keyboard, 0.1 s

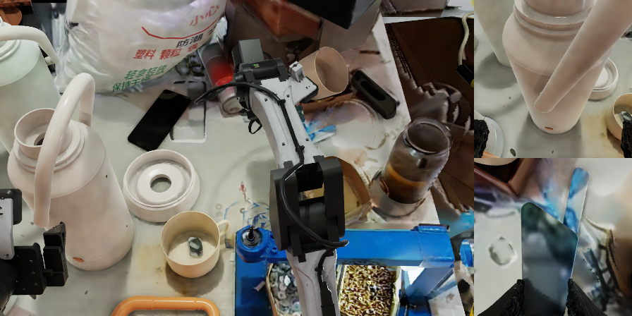R 99 787 641, 37 86 36, 63 6 -78, 31. L -281 579 285, -2 53 85, 100 1 2, 94. Camera 886, 0 82 57, 100 0 0

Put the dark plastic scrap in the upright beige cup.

R> f6 w1 x4
